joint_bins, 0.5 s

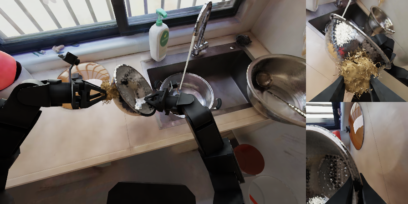R joints -49 14 27 -95 -113 -55 47, 519 10 322, 28 91 -31, -12 -29 -95, 10. L joints 73 -48 -46 107 112 24 -63, 465 134 455, 33 -79 -51, -58 -60 55, 37. Camera 247 -35 811, 47 4 -88, 4 -100 -2

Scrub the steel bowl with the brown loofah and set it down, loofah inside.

128 128 128 128 128 128 128 0 132 144 126 77 140 101 94 52
